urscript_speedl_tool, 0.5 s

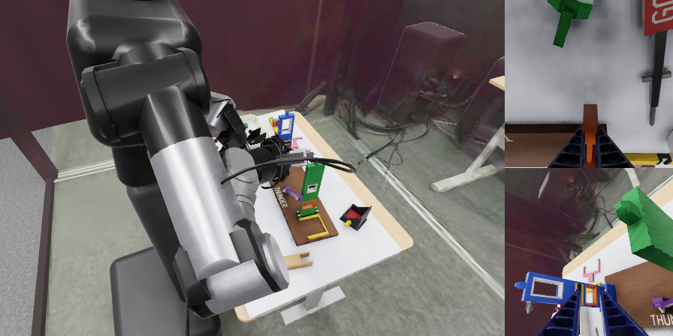R 115 589 617, 63 39 67, 18 77 -62, 21. L 1 786 758, 33 94 10, -30 0 96, 12. Camera 821, 0 72 69, 100 0 0

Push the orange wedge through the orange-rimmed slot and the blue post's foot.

speedl(in_tool([0.000, 0.000, 0.000, 0.00, 0.00, 0.00]), a=5) # right
rq_move(204) # right
speedl(in_tool([-0.017, 0.000, 0.007, 0.00, 0.00, 0.00]), a=5) # left
rq_move(237) # left
